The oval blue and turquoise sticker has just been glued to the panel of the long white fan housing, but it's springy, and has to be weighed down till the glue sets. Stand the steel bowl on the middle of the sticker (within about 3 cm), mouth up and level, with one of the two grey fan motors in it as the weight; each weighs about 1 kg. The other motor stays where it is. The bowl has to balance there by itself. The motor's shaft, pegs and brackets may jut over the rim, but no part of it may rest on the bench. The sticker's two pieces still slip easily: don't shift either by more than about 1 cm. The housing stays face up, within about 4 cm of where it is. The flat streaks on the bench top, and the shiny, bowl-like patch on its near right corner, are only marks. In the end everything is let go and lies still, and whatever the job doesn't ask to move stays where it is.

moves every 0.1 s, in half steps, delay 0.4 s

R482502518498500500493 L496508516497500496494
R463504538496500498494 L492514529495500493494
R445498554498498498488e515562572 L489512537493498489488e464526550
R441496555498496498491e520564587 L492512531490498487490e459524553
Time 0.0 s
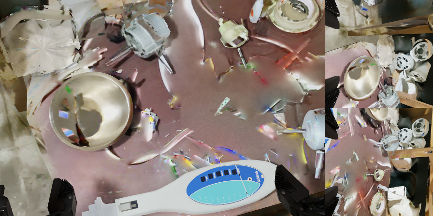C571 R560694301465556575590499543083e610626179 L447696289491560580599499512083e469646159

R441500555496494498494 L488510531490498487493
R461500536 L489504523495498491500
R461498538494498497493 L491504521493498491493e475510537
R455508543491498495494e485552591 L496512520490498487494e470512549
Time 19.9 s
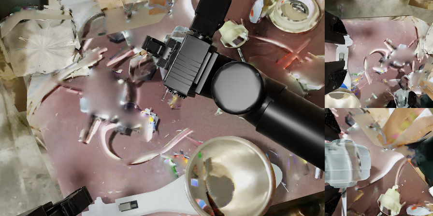C571 R511721358494587549590526465073e580645274 L465693279527584546585456529031e419631174

R513470439482498518490
R513478439482498518490e551500478
R518486436480498516490e551496478
R510488465489500509490
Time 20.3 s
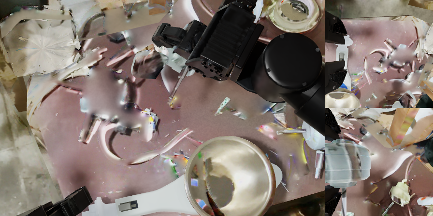C571 R513705349480592534585534459073e592645272 L465693279527584546585456529031e419631174

R507488463489498507490
R510486447483498510490
R516488431477498509490
R509490463487498507490e532484502
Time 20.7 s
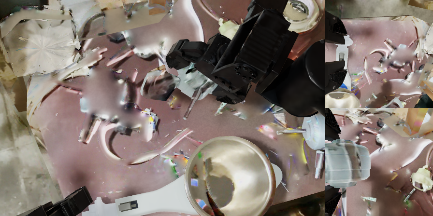C571 R518703335470594519581535454073e602645267 L465693279527584546585456529031e419631174

R506488465487498505490e533480510
R512486449482498502490
R512488431475496503490
R505490458486498502490
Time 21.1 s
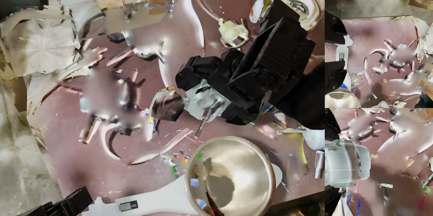C571 R521703323466594506580532450073e607645263 L465693279527584546585456529031e419631174

R509492463488498501490e529478514
R512488447482498498490e534472516
R519492430476496495490
R513496429476498495490
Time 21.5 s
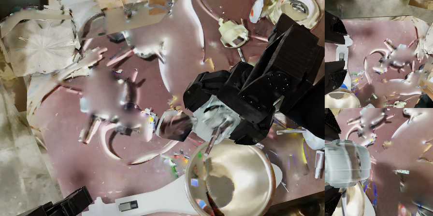C571 R524703312466594492581525447073e613643263 L465693279527584546585456529031e419631174

R514504431474500495490
R514508435476500495490e519480510
R507502461486500496490e521472523
R505510476493498495490
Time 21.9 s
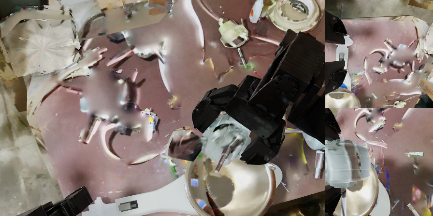C571 R529703301470593479582514444073e618639264 L465693279527584546585456529031e419631174

R497514477490500499490
R499520474488500499490
R501516478490500499490e504484521
R500510484492500499490e507478525
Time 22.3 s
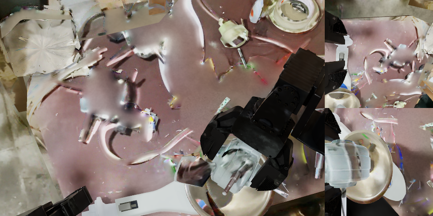C571 R532705291474591467582502443073e620637265 L465693279527584546585456529031e419631174

R501508494
R496510500
R494510497
R492510497e501492512
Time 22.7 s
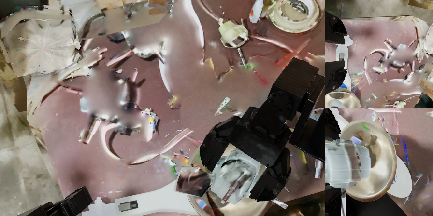C571 R533710286476589461582497442073e620636266 L465693279527584546585456529031e419631174

R495510495e500490514
R496504498
R496498502
R492494501
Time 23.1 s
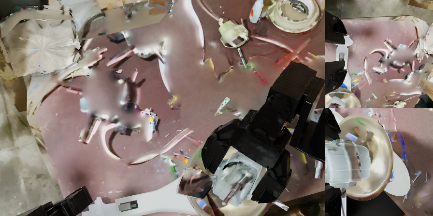C571 R534712286477589461581496442073e621635268 L465693279527584546585456529031e419631174

R492492501
R492492499
R494494499
R494496501
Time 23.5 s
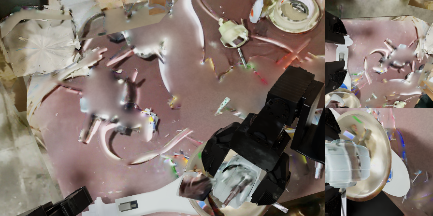C571 R534714285477589460581495442073e621634269 L465693279527584546585456529031e419631174

R496496502
hold
hold
hold
hold
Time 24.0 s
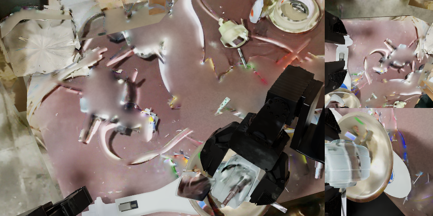C571 R533714285476589460582496442073e621634269 L465693279527584546585456529031e419631174

R502506500
R502512502
R502522502500500498490
R502526502502498498490
R502522500
R502518500
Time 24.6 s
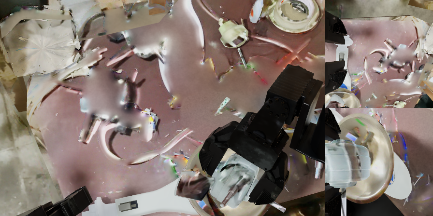C571 R533714285476588460582497443073e621634269 L465693279527584546585456529031e419631174

R502514498
R500510498e499494510
R502506498500500498514e499492510
R504504500498500498510
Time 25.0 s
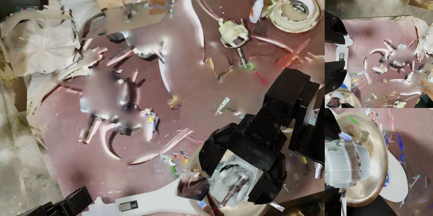C571 R533718286476589461582497443073e619635269 L465693279527584546585456529031e419631174

R504504500500500500509
R508510499500500498505
R510512497
R508510497
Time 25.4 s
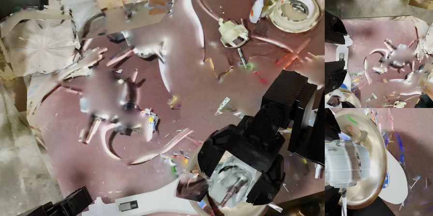C571 R533719286476589461582497443073e619634270 L465693279527584546585456529031e419631174

R504506497
R502504498
R507484507
R510466515
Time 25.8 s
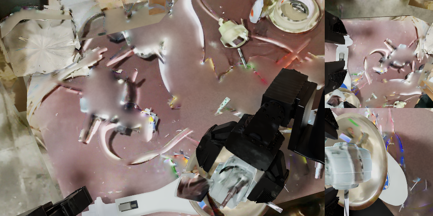C571 R532718286476589461582498443083e619634271 L465693279527584546585456529031e419631174

R513442528
R514428536
R514430536
R510436533
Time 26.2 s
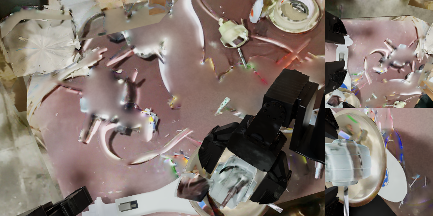C571 R533718286477589460582496444083e619634271 L465693279527584546585456529031e419631174

R507450525
R506460521
R503478510
R499490506
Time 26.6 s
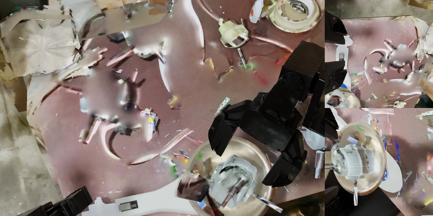C571 R537705292477589460582496443082e623629273 L465693279527584546585456529031e419631174

R498496502
R498496502
hold
hold
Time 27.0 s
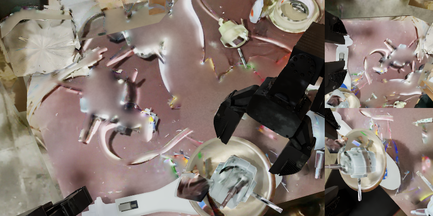C571 R539699295476589461582497443082e625626274 L465693279527584546585456529031e419631174

hold
hold
hold
hold
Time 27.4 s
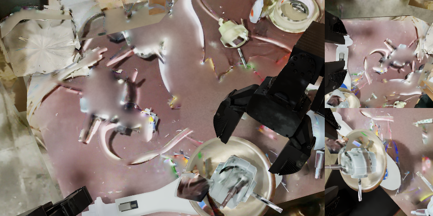C571 R538699295476589461582497443082e625626274 L465693279527584546585456529031e419631174

hold
hold
hold
hold
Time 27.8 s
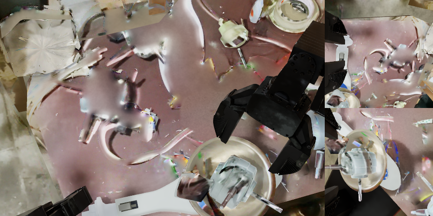C571 R538699295476589461582497443082e625626274 L465693279527584546585456529031e419631174

hold
hold
hold
hold
